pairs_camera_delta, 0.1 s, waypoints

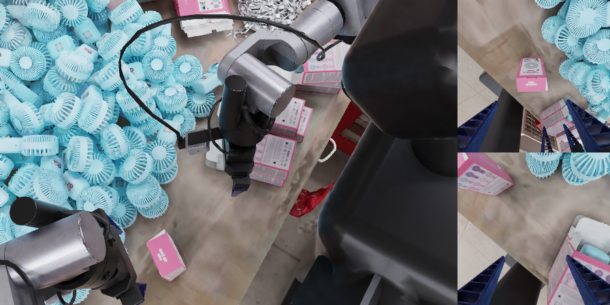R 6 46 1003, -19 59 79, -8 -81 58, 93. L -177 190 845, 11 26 96, -46 -84 28, 103. Camera 1113, 0 -32 -95

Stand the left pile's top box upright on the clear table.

R: position x=+25 y=-47 z=+19 rotation rx=+2.3 ry=+16.6 rz=+0.9 grip=-4 | L: position x=+1 y=+0 z=-1 rotation rx=+0.0 ry=+0.1 rz=+0.1 grip=+1
